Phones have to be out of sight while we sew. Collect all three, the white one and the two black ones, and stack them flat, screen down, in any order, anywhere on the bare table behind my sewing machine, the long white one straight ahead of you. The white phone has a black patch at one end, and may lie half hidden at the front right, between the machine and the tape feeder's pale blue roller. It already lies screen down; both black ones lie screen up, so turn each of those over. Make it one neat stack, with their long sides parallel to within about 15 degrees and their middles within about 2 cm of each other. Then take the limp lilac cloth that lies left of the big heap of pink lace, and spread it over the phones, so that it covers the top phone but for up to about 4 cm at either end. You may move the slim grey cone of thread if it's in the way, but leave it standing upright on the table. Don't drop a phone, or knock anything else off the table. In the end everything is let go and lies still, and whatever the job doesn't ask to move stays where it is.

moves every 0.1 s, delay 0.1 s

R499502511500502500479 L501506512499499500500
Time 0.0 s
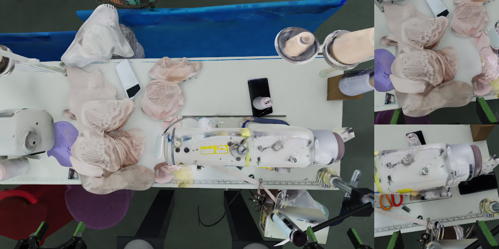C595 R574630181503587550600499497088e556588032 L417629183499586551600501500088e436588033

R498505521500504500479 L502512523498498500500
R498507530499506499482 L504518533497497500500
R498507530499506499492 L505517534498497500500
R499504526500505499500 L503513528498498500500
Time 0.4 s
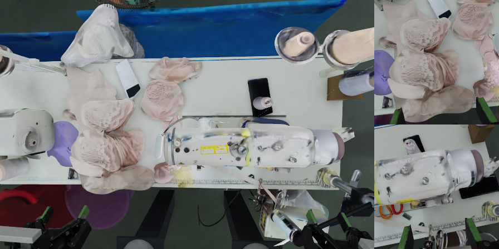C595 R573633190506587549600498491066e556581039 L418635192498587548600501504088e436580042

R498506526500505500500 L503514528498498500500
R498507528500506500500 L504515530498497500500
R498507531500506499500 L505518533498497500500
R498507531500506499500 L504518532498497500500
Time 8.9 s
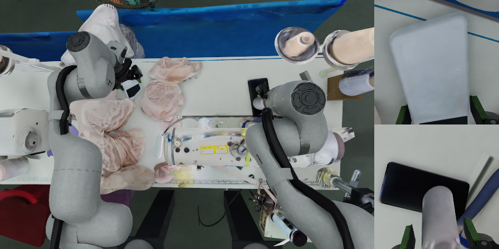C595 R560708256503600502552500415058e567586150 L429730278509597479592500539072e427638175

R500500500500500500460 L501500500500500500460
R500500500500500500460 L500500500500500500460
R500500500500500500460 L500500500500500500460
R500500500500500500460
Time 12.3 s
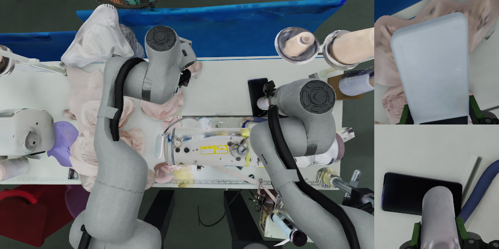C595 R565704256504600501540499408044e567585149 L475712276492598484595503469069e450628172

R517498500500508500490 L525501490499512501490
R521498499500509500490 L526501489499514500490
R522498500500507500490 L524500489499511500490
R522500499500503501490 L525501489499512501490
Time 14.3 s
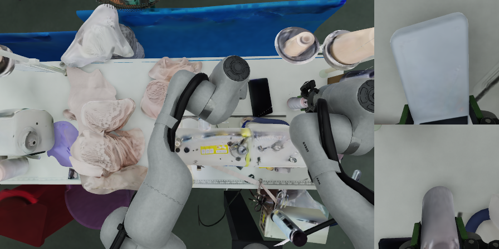C595 R594708256504600500525500403044e575588150 L508722261482597485562499421069e465631167

L501498501
L501498500
L501498500
hold
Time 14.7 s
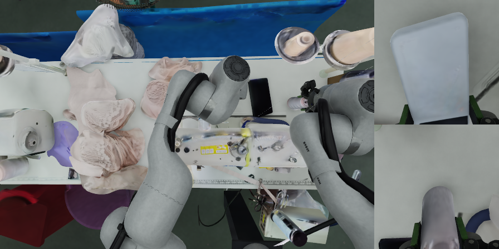C595 R594708256503600501525500403044e575588150 L508722261482597486562500421069e465631167

hold
hold
hold
hold
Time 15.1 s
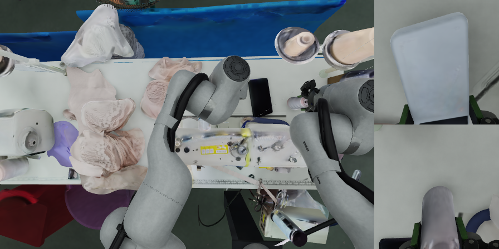C595 R594708256503600501525500403044e575588150 L508722261482597486562500421069e465630167

hold
R500502500 L500507500
R500503500 L500512500
R500504501 L501514501
R500502501 L500508501
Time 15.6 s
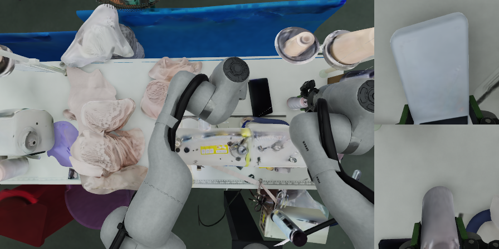C595 R594709256503600501525500403044e575588151 L508725261482597485562499421069e465631167

R500501500 L500504501
R500502499 L500505501
R500502499 L500508500
R500502500 L501507501
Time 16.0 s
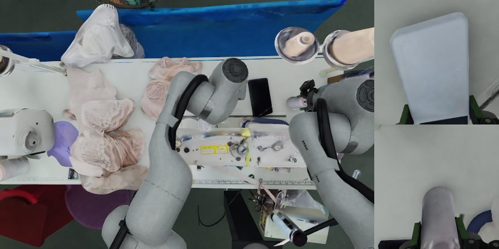C595 R594710256503600501525500403044e575589151 L508727261482597485562499422069e465633168

R500502500 L501505501
L500505501
L500504500
L500503501
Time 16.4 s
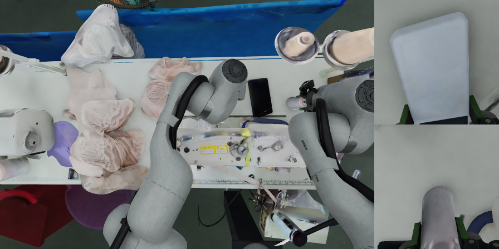C595 R594710256503600501525500403044e575589151 L508729261483597485562499422069e465634168

hold
hold
hold
hold
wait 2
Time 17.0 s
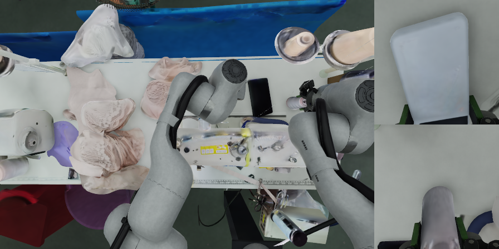C595 R594710256503600501525500403044e575589151 L508730261483597486562500422069e465635168

hold
hold
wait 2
R500501500500500500540 L500499500500501500519
R500501500500500500540 L500499500500501500519
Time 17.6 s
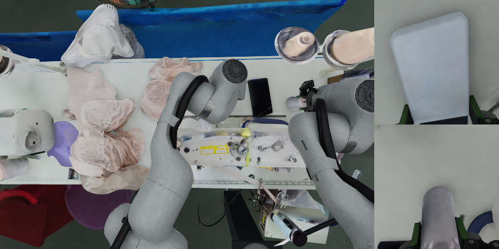C595 R594710256503600501525500403044e575589151 L508730261482597486562500421069e465635168

R500501500500500500540 L500500500500500500519
R500499500500500500536 L500500500500500500512
R500498500500500500526
R500498499500500500517
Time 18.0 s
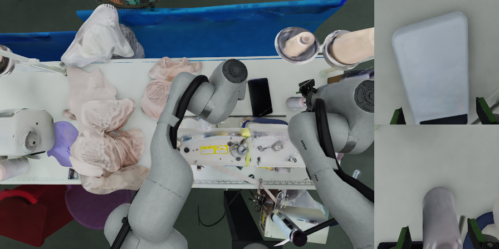C595 R594711256503600501525500403076e575589151 L508729261482597486561500421088e465635168

R500499499499500500507
hold
hold
hold
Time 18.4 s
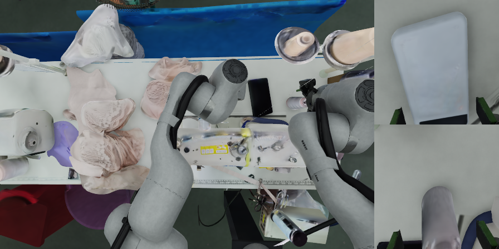C595 R594710256503600500525500403088e575589151 L508729261482597486561500421088e465635168

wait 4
R490500501 L500487500
R479500502 L500473500
R473500504 L493463502500500497500
R476500505500499500500 L487465504500501493500
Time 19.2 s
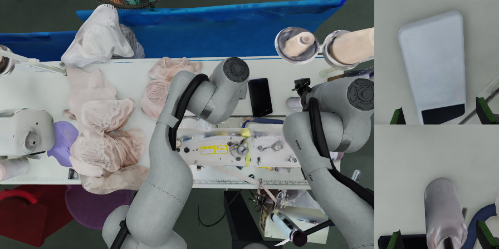C595 R588710257503600500525499403088e573589152 L508723262483598487561500421088e464631168

R482499505 L484473507500501492500
R482500505500495500500 L484474505501500491500
R480501505499492500500 L487472503502501491500
R480501506499491501500 L482470503502501489500
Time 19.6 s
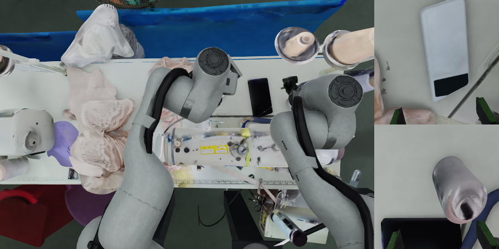C595 R579710259504600500530499405088e570589153 L502710265495599488560494420088e456617167

R489500504500495501500 L487482501501500494500
R493501502500495500500 L489484498501501493500
R493502499499492500500 L492480495502502491500
R488502500499490501500 L480468495503501488500
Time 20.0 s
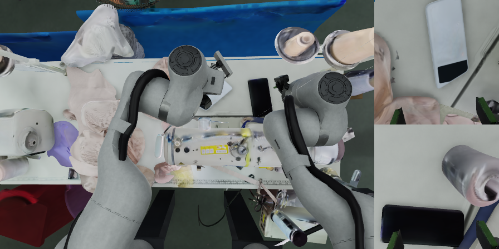C595 R574711260503600500540498408088e569590154 L497701266506599491558489419088e447606164

R490502499499490501500 L475467491503501488500
R494502499499490501500 L485473487504501487500
R494502498499490501500 L488476486504501488500
R494502498499490501500 L485474484504501488500
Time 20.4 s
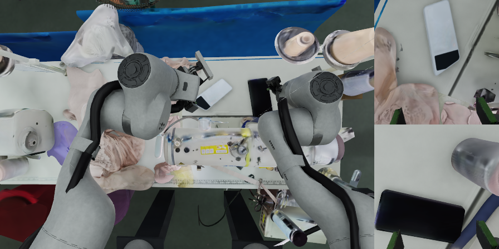C595 R571712259503600499553497415088e569591154 L489688263524597496555483418088e436591156

R494502498499489501500 L485474482505501487500
R495503497499490501500 L488478483505501489500
R496503497499490501500 L487478481505501489500
R496503496498489501500 L490476480506501487500
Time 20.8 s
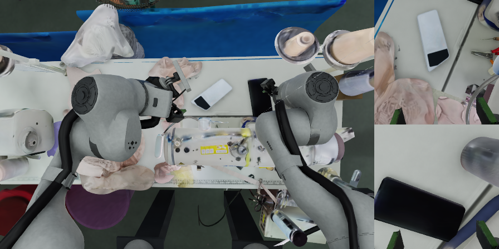C595 R568713259502600497565497424088e569591155 L483678257540592503551480416088e428580145

R495501497499491501500 L490480483505500489500
R496502497499490501500 L489482480506500489500
R496502497499487501500 L493479480508500486500
R497502497499492501500 L491485483506500490500
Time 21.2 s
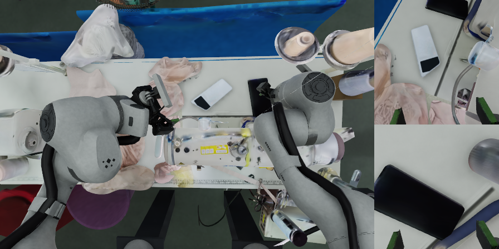C595 R567714257502600496577496436088e570591155 L479669251555583510547479414088e425573134

R496502497499491501500 L491486480506500490500
R496502496499487501500 L499482481508500486500
R495503495498486501500 L490483473511499484500
R496503496498486501500 L491484470511499485500
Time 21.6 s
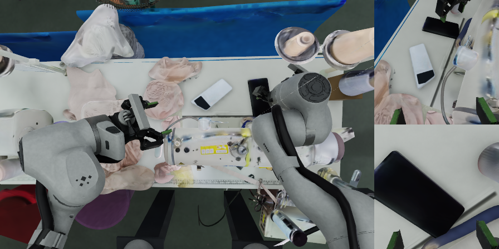C595 R565715256502600494586495450088e570592155 L475662243569570520544481412088e427567123

R496503497498485501500 L499486474511498485500
R497503498499485502500 L497489474511498485500
R498503498498486502500 L497490473512498485500
R498503498498486502500 L498489473512498485500
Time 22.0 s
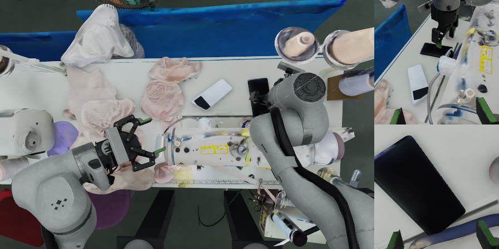C595 R564716254502600492595496470088e571593155 L473657233581549532543486411088e435563111

R497503499498485501500 L499491473512497486500
R497504499498485501500 L499490473512497486500
R499505499498487502500 L499491475512497487500
R500505500498489502500 L500493479510497490500
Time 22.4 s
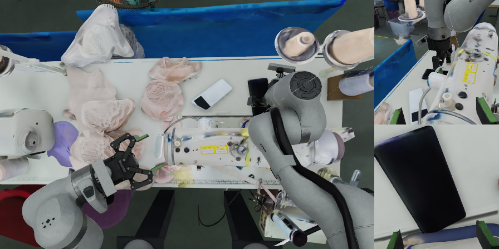C595 R563718254503599489600496491088e572594156 L473653222587525542545493411088e440562104

R501505500499491501500 L501494484507498492500
R499502500499495501500 L502496490504499496500e499499495
R498503500499496501500 L501497492504499496500
R500505501499496501500 L501496493504499496500
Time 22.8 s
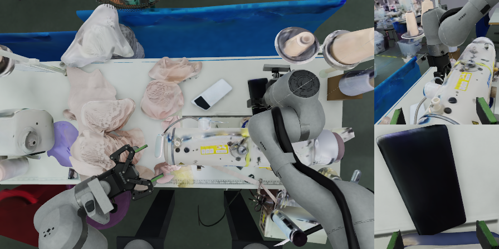C595 R563720253503599488600497502088e573596158 L472651217588513547547497412088e441562101

R500506501499496501500 L501497491504499495500
R500506500500496501500 L500497491503499496500
R499504500499496501500 L501497492503499496500
R499504500499496501500 L501497492503499497500
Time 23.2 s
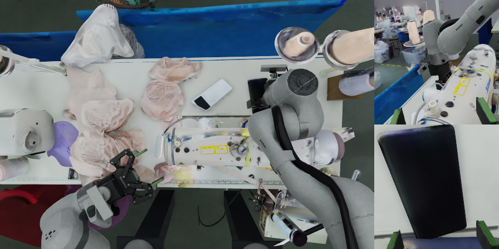C595 R563722253503599487600498508088e573598159 L472650214587505549549499413088e440562100

R500504501499497501500 L501497493503500497500
R500502501 L501497495
L501498498
hold
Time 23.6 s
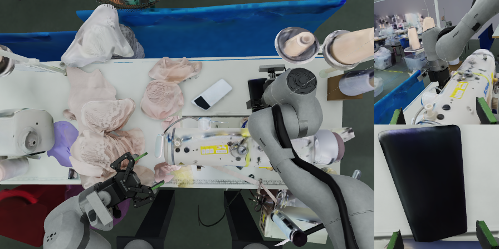C595 R563724254502599486599499511088e573599159 L473649212587501549549500413088e440562100

hold
hold
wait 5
R500506500499498500500
R500510500499497501500
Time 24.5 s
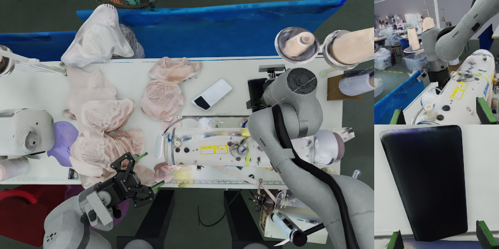C595 R563724253502599486599499512088e574599160 L473649212587501549549500413088e440562100

R500512502499497501500
R500509502
R500507501499499500500
R500507500
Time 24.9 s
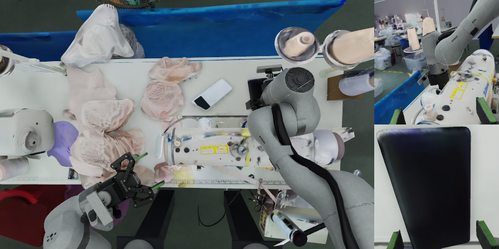C595 R563728253502599484599501515088e574602161 L473649212587501549549500413088e440562100

R500505501
R501505500500499500500
R500505500500498501500
R500505500
